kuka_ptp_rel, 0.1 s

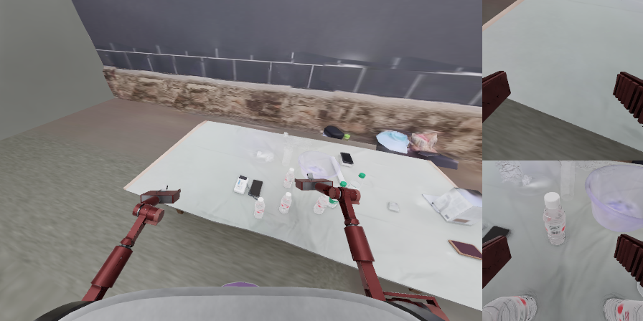R joints 116 -77 -88 -77 17 51 -7, 693 -383 229, 79 2 -61, 2 -100 0, 92. L joints 74 89 -78 -82 9 45 -16, 641 412 190, 80 1 -60, 0 -100 -1, 92. Base. Head 0 41. Camera 57 0 934, 76 0 -65, 0 -100 0

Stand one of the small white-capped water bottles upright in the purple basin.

SET_base({forward 5.3, left -0.1, turn_left 0.48})
